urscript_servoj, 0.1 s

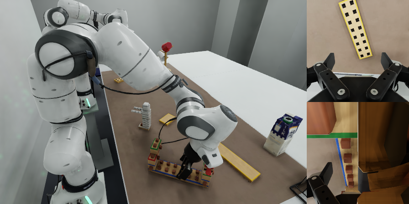R joints -6 4 -14 -134 8 117 14, 397 -518 31, -29 21 -93, -61 -79 1, 87. L joints 5 -26 12 -133 5 108 14, 388 570 238, 0 0 -100, 7 -100 0, 87. Camera 146 -903 647, 28 80 -53, 95 -33 0
servoj([-0.1050, 0.0693, -0.2413, -2.3349, 0.1339, 2.0372, 0.2442]) # right
rq_move(1) # right
servoj([0.0859, -0.4498, 0.2087, -2.3189, 0.0917, 1.8828, 0.2376]) # left
rq_move(1) # left

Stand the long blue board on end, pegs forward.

servoj([-0.1028, 0.0823, -0.2387, -2.3700, 0.1427, 2.0971, 0.2360]) # right
rq_move(0) # right
rq_move(0) # left
